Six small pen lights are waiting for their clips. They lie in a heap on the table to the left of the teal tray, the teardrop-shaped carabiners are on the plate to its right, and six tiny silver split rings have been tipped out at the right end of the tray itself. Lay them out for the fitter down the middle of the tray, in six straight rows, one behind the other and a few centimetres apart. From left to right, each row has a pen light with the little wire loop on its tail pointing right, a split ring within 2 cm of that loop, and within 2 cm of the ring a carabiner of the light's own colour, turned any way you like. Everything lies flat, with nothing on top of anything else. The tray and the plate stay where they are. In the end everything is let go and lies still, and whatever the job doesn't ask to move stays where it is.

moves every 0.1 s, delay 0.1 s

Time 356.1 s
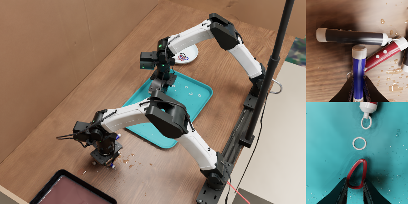C548 R511776509502600501410501543020 L457774414502600500568499574012

hold
hold
hold
R500499500500500500514
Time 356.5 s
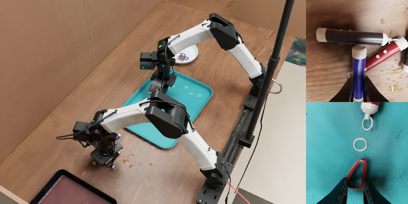C548 R511776509502600501410502543020 L457774414502600500568499574012

R500499500500500500511
R499499500500500500506
hold
hold
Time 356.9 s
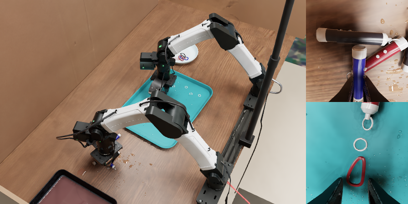C548 R511776509502600501410502543031 L457774414502600500568499574012

hold
R492477501500500505500
R484456501500500509500
R487451510500505509500
R490450519501509510500
R501460530501513509500
R508471541501516508500
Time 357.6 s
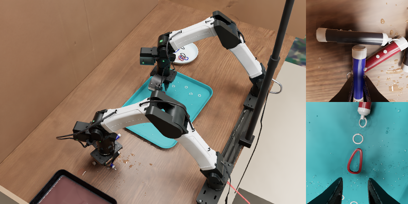C548 R511768511499600501411499546031 L457774414502600500568499574012

R516480547501518505500
R514486535501513504500
R511491528500515503500
R510492526500519504500
